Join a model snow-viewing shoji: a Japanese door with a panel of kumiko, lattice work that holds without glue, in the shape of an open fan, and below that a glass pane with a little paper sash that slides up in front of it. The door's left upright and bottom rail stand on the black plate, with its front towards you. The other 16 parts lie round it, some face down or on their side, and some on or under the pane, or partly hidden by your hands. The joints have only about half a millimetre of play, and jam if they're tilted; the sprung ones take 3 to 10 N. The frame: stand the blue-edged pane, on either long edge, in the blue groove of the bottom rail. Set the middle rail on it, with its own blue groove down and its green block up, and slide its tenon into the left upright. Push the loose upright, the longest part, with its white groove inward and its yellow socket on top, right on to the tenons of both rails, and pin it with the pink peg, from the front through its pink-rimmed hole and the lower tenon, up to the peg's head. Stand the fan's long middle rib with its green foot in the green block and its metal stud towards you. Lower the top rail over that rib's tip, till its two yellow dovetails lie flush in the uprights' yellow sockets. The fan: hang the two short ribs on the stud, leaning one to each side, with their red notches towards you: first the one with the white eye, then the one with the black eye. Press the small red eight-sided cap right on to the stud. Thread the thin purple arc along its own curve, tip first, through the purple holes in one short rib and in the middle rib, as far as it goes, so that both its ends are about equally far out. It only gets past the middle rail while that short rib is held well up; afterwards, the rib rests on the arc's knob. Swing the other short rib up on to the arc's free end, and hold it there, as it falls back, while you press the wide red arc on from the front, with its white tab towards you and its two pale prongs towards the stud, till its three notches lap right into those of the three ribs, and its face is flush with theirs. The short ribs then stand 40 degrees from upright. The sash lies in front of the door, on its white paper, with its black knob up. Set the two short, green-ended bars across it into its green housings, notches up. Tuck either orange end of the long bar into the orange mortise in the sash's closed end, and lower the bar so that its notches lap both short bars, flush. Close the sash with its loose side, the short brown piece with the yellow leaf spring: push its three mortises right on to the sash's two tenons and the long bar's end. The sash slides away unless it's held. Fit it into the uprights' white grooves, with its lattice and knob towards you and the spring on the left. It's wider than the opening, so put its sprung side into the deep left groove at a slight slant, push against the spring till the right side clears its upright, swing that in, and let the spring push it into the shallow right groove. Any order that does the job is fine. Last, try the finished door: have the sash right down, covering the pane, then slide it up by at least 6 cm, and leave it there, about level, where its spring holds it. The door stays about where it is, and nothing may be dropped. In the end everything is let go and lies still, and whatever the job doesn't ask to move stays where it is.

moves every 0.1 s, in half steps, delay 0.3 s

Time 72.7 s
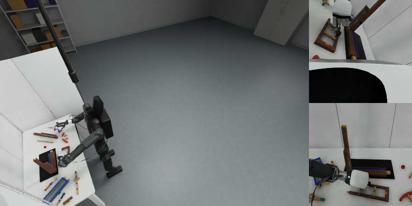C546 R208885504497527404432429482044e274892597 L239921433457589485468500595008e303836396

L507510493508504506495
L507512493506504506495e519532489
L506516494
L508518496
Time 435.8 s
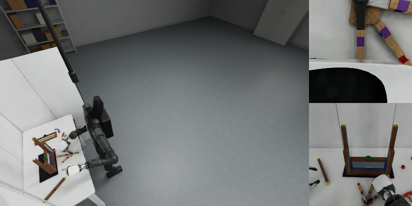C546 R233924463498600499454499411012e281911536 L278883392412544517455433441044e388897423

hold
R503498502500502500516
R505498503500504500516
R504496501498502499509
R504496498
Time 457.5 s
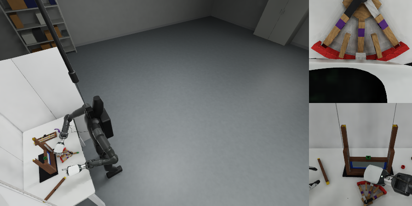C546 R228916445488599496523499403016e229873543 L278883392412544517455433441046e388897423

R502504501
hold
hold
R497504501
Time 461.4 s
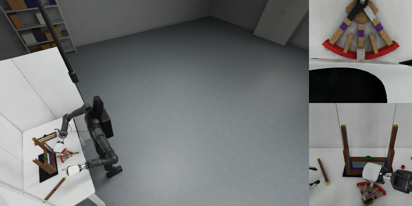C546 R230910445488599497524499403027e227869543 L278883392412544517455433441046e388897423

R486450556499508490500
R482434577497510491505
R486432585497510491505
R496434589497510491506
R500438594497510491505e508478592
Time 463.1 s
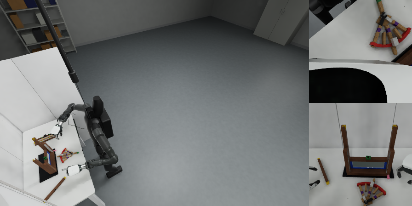C546 R220887483525595481480486403034e232863580 L278883392412544517455433441046e388897423

R438522487487528479505
R434524487487530479505
R434526487490530479505e514548458
R430528486492530480505e514550451
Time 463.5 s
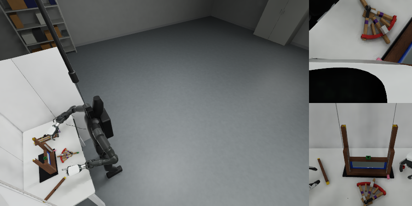C546 R209890481533589469460483410035e234871576 L278883392412544517455433441046e388897423

R431528485489530481505
R456520490493518488500
R455522491496518488500
R443526488493524486500e509530448
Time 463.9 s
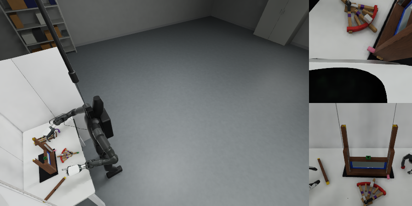C546 R196895479537582456441484421036e236878569 L278883392412544517455433441046e388897423

R452520489493520488500e512534450
R456524487495520487500
R447530486496522485500
R453526490498520489500
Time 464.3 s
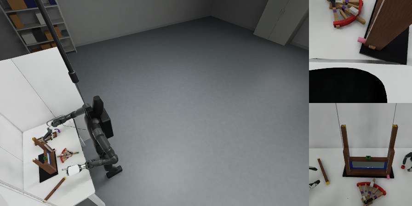C546 R186900478537578449430487430036e236881563 L278883392412544517455433441046e388897423

R453520490498520492500e503512446
R452520489498520492500e504512440
R460524485496518488500
R473516487498510492500
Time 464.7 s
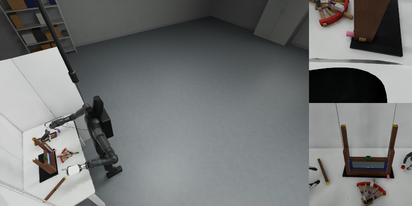C546 R177906477535575444420492440036e237884555 L278883392412544517455433441046e388897423

R475512490501508496500
R477510492499508497500e504506462
R481512492499508497500e510510461
R489510488496506495500
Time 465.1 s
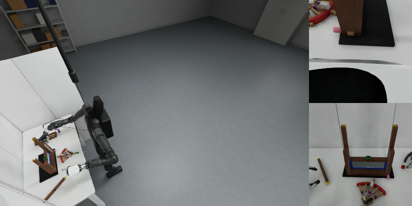C546 R171910476535572440415498448036e237884547 L278883392412544517455433441046e388897423

R490510491499504497500
R487508494500506500500
R487506494
R488508492499504497500e506502470
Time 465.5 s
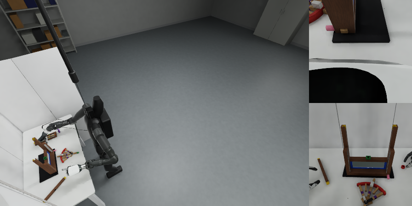C546 R168913475534571438413500452036e237885542 L278883392412544517455433441046e388897423

R492504494e508504470
R499498490
R503498492
R499498497
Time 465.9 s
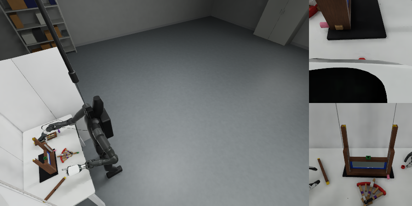C546 R166914475532571438411501454037e237884539 L278883392412544517455433441046e388897423

hold
hold
hold
hold
hold
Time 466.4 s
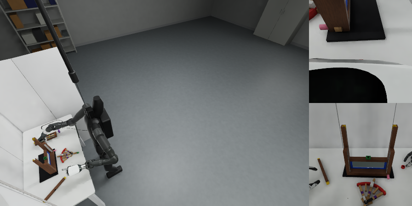C546 R166914474533571437411501454037e238885537 L278883392412544517455433441046e388897423

hold
R502516497
R504528493
R506532494
R507530497
R504524501
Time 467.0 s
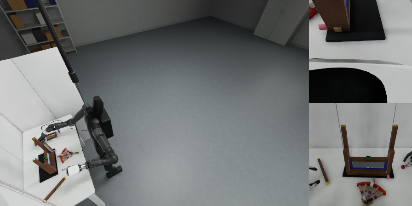C546 R166915473533571437411500454037e238885537 L278883392412544517455433441046e388897423

R503520499e512510486
R503518499e513510485
R506518494
R503518495500502500493
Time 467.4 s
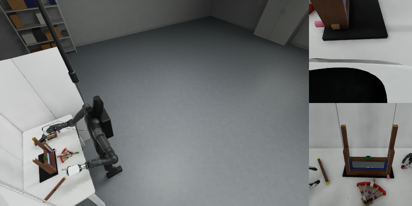C546 R166919473532572438411500454037e239886535 L278883392412544517455433441046e388897423

R499518497500502500493
R498512499
R499508502
hold
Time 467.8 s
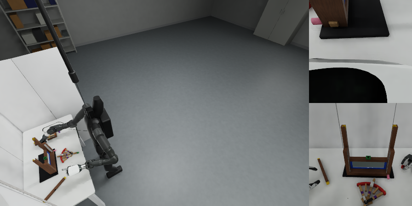C546 R167922471532571437411500454037e241887533 L278883392412544517455433441046e388897423

hold
R499502502500500500466
R500500500500500500466
R500500500500500500482
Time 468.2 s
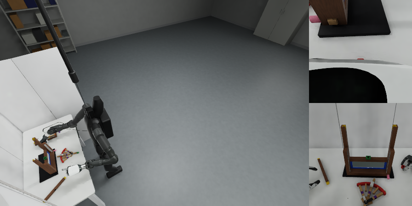C546 R167923471532571437411500454036e241887533 L278883392412544517455433441046e388897423

R500500500500500500482
R500500500500500500482
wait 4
R499484502
R498470503
R493440507497502505490
R488414511494502508490
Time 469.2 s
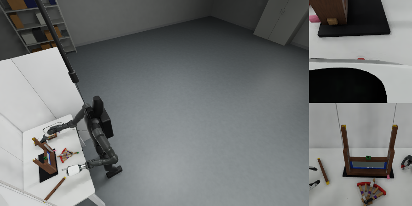C546 R167923471533571437411501454022e241887533 L278883392412544517455433441046e388897423

R487398520488496514490
R486396532485494519490
R493396539487490523490e498504532
R508400539492488523490e500504532
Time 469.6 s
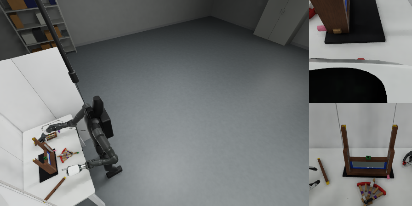C546 R166909472531569435412496454022e240886536 L278883392412544517455433441046e388897423

R529406532495482525490
R545410526498478525490
R558434518503476521490
R563454511507476519490
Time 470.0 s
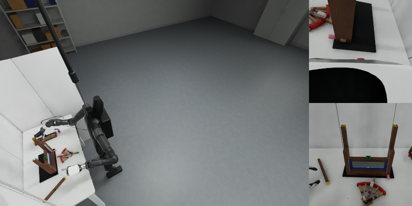C546 R168889478526569432419478446022e239886542 L278883392412544517455433441046e388897423

R550474507505482513490
R554486505508482510490
R567494501510478509490e500498546
R556496499509482508490e496492548
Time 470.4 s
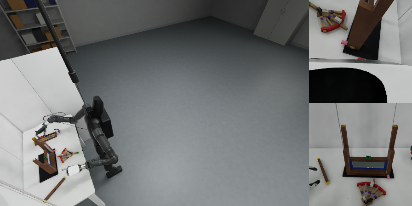C546 R179878480528573437431469434022e239887548 L278883392412544517455433441046e388897423

R554506503513482509490
R563512499514478507490
R561512495511480505490
R561518495511480505490e499490538
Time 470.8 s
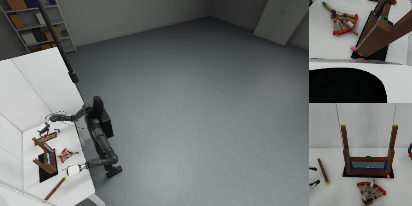C546 R190877479532578446442470424022e239887554 L278883392412544517455433441046e388897423

R567524497512478503490e496486545
R558526500514482505490
R557528498513482502490
R565530493514478500490
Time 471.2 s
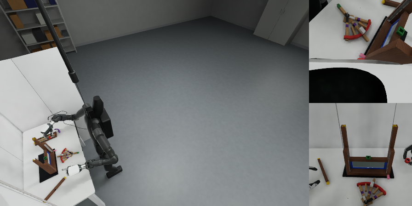C546 R203879478537582457456475414022e239886558 L278883392412544517455433441046e388897423

R562528494513478499490e492482526
R563530492510478499490e489478527
R558536496514478500490
R557532495513478499490
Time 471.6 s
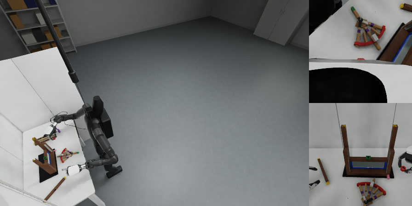C546 R215885476543585469468481407022e239885562 L278883392412544517455433441046e388897423

R558532489511478498490
R563532485511478495490e489488498
R563532485509478494490e487484498
R556534485511478495490
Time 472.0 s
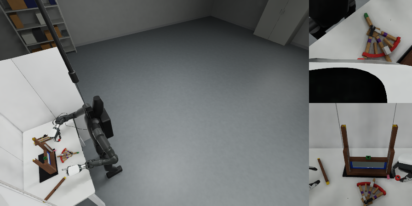C546 R225891475546587481481489402022e238883564 L278883392412544517455433441046e388897423

R554536481512478493490
R552532480510480492490
R552532473507480490490e490496472
R552534465506478487490e490494464
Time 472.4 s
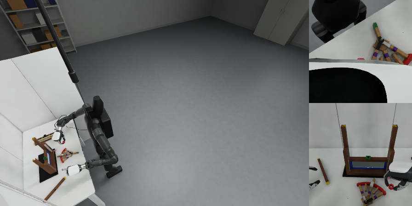C546 R237898472553585494496496400022e237882562 L278883392412544517455433441046e388897423

R547534466507480490490
R543532457505482489490
R540526452503484488490
R536522454503486488490
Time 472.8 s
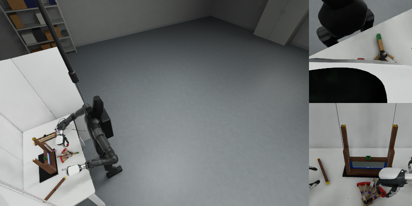C546 R247904467559580506509501400022e236883555 L278883392412544517455433441047e388897423

R525516466503490492490e494494462
R516514470502494494490e495492472
R508514474501496496490
R507512476499498494490
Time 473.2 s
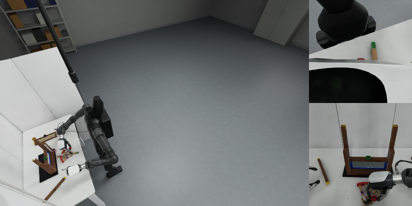C546 R255909459565575513518502402022e237884546 L278883392412544517455433441047e388897423

R507508478
R507506483501498496490
R506506484
R506506484499498497490
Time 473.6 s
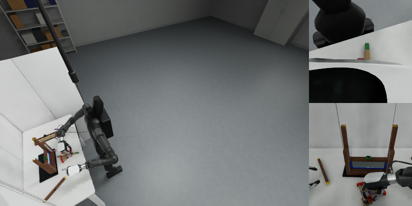C546 R256911455567573514520501402022e237884542 L278883392412544517455433441047e388897423

R506506484e493490488
R503504488499498497490e491488489
R501502496
R496502499
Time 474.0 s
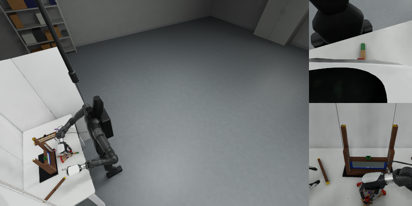C546 R257912452569571514521500402022e237884540 L278883392412544517455433441047e388897423

hold
hold
R497506501
R494510501
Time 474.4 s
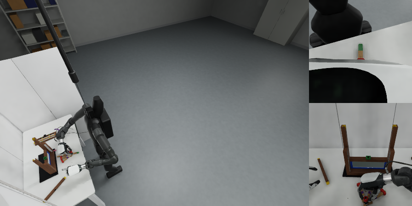C546 R257913451569571515521500402022e236883539 L278883392412544517455433441047e388897423

R494516501
R497518501
R499514502
R501516503e495494504
R502518501e495494504
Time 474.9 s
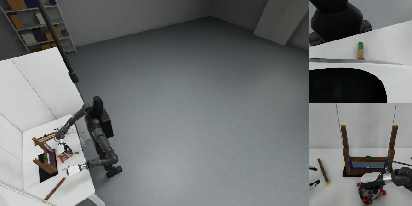C546 R256914451569571515522500402022e236883539 L278883392412544517455433441047e388897423

R499516504
R496506502
hold
hold
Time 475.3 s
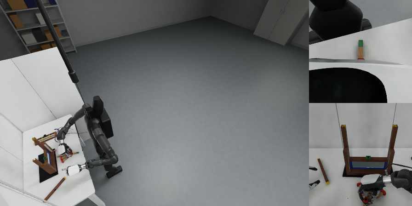C546 R257917451569570515521500402022e236883539 L278883392412544517455433441047e388897423

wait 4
R500508500
R500512500
R500512500
R500514500e493492503
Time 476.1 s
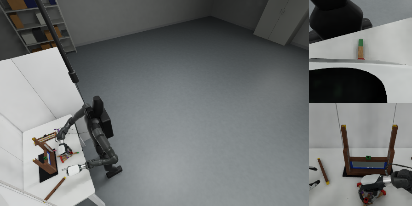C546 R257917451569571515522500402022e236883539 L278883392412544517455433441047e388897423

R499520502e493492503
R501518506
R502510504
R502508504
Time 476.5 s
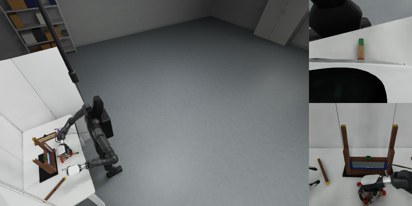C546 R256919450569571514521499402022e236882539 L278883392412544517455433441047e388897423

R501502503
R501498503
Re491488503
Re491490503
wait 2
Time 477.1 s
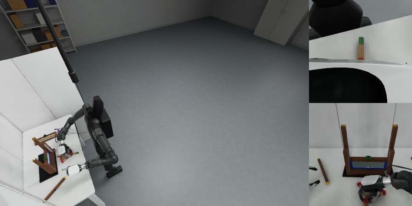C546 R256919451569571515521499402022e235882540 L278883392412544517455433441047e388897423

hold
hold
R502502501500500500514
R502500501500500500506
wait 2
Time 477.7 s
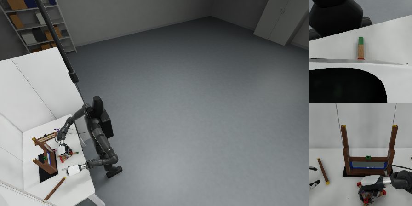C546 R256919451569571515522500402022e234880540 L278883392412544517455433441047e388897423

hold
hold
R500498500500500500516
R500496500500498500516
R498498499500498500510
